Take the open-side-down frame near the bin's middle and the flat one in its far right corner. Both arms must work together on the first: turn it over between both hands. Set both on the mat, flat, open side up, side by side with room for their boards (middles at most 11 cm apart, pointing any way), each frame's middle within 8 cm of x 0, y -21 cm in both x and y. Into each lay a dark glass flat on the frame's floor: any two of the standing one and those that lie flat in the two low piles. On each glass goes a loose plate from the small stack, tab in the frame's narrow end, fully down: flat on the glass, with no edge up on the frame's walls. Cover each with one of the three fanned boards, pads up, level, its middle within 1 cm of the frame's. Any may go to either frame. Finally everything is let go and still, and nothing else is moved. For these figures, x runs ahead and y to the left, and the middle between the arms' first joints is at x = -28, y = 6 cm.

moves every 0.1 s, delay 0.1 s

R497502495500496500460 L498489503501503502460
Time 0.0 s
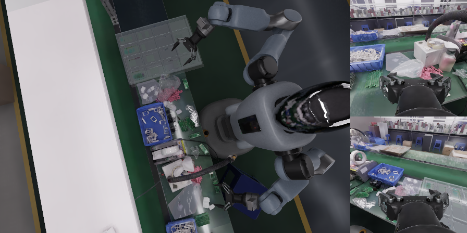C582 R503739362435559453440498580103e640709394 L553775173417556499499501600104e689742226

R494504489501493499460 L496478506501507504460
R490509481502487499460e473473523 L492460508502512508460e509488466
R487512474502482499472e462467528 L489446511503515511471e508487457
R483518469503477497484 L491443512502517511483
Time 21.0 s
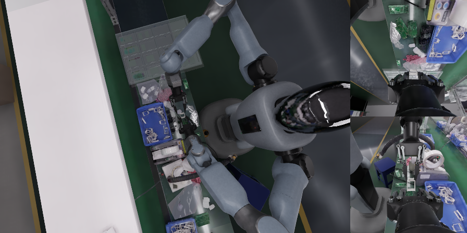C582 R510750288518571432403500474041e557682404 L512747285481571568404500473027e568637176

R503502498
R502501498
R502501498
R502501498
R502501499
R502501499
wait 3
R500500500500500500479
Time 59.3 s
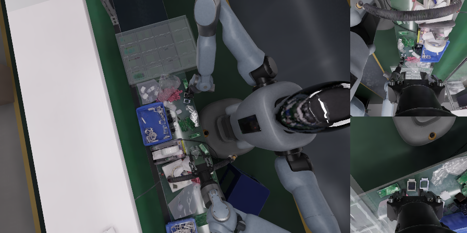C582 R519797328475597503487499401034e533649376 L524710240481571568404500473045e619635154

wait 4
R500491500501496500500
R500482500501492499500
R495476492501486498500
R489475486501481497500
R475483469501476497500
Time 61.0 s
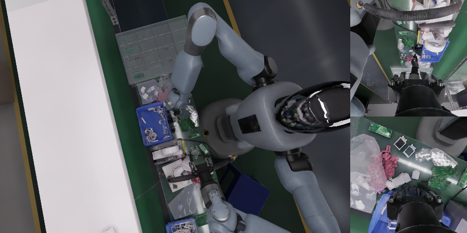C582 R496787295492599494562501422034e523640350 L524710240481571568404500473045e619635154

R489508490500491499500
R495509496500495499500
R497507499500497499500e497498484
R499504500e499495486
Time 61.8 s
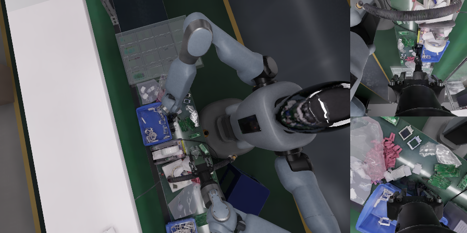C582 R492790291494600494571499430034e520641342 L524710240481571568404500473045e619635154

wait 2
R500500500501500501491
R500500500501500501491
R501500499500500500494
hold
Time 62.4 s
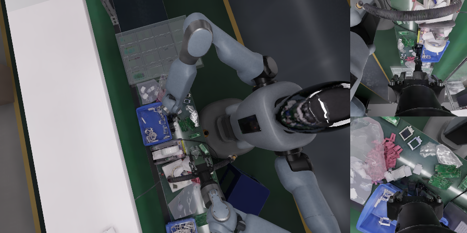C582 R493790291494600494571501430027e520641342 L524710240481571568404500473045e619635154

hold
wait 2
R499505500
R499510500
R500512500
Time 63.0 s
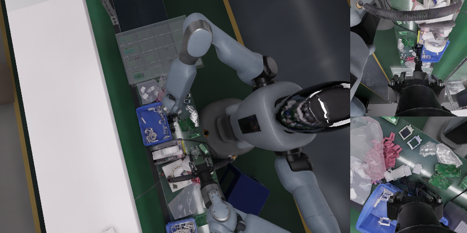C582 R492791291494600494571500430026e520642342 L524710240481571568404500473045e619635154

R500511500
R500509500
R500508500e497502489
R500507499e497501489
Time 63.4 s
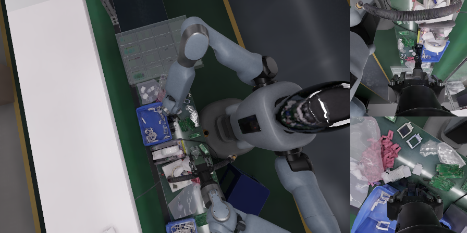C582 R493795290494600494571500430026e518644340 L524710240481571568404500473045e619635154

R500507500
R501507500
R501506500
R501504501
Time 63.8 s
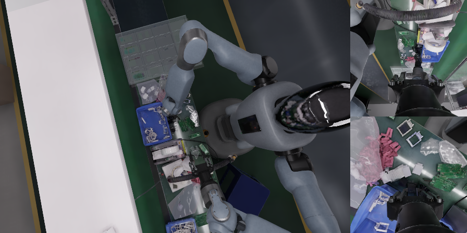C582 R492797290493600494571500430026e517645338 L524710240481571568404500473045e619635154

hold
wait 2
R500501501500500500491
R500500500500500500491
R500500500500500500494
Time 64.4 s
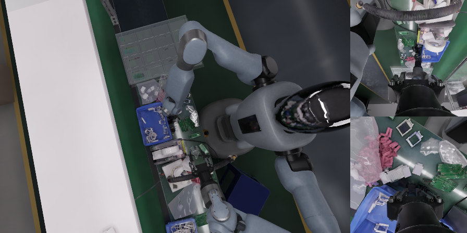C582 R493798290494600494571500430023e517645338 L524710240481571568404500473045e619635154

R500500500500500500495
R500500500500500500495
R500500500500500500505
R500494501
R501488501500501500500
R502482502500506500500
R504480504500511500500
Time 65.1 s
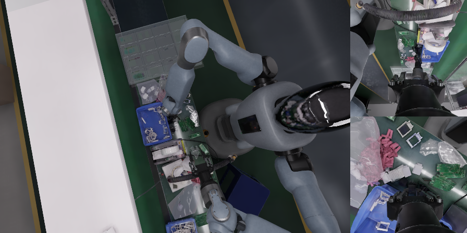C582 R493796290494600494571500429022e518644338 L524710240481571568404500473045e619635154

R513486513500517500500
R523494522500521500500
R535500531500524499500
R540501534500526499500
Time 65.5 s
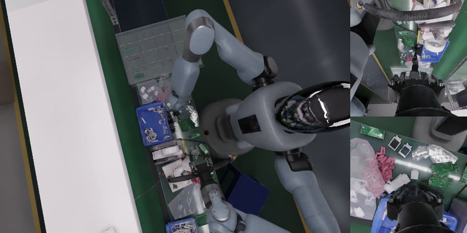C582 R498791297492600496548500412022e522639345 L524710240481571568404500473045e619635154

R540501533501525499500
R537501530500523499500
R532501525500520499500e511505532
R529501524500518499500e511507531
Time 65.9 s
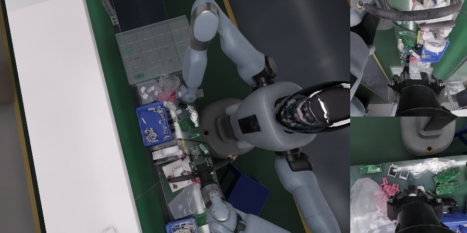C582 R512791310491600499514501401022e527638356 L524710240481571568404500473045e619635154

R522502516500515500500
R517505513500513499500
R510509506500509499500
R505512504500508499500
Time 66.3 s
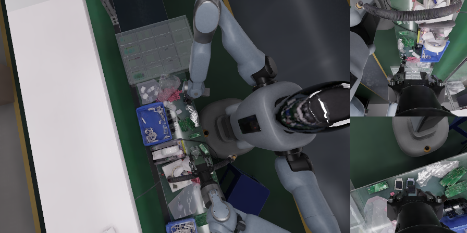C582 R519793316491600501493500400022e529641363 L524710240481571568404500473045e619635154

R502509501500504500500
R500507500
R500504498
R499501499
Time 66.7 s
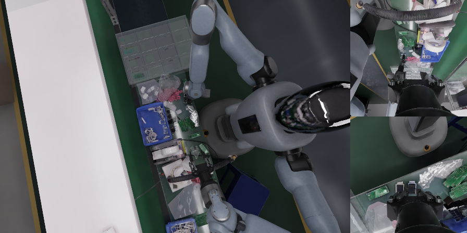C582 R521796317491600502488501401022e527644364 L524710240481571568404500473045e619635154

R498499498
R499499499
R499500499
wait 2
R499502499500501500500
R500504500500502500500
R501503500
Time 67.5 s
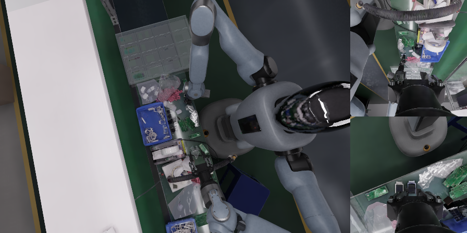C582 R520797317491600502487500401022e526645363 L524710240481571568404500473045e619635154

hold
hold
hold
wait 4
R500500500500500500514
